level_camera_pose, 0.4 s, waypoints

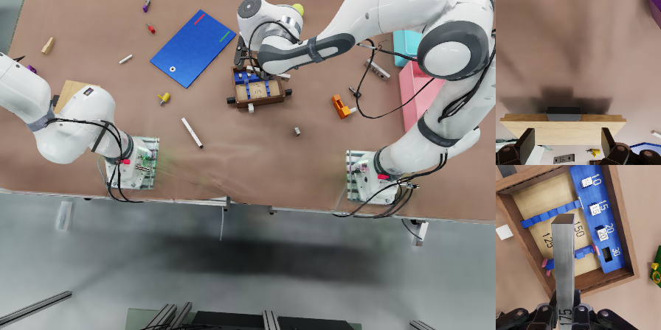R 88 886 570, 24 97 5, 20 -9 98, 14. L -878 948 526, 70 70 -11, 15 0 99, 73. Camera 1035, 0 98 22, 100 0 0
R522721393524597505520491598014 L281737381570570489515500599073

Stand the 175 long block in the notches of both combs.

R513728393527596506489497599000 L280737380568572486519500598074
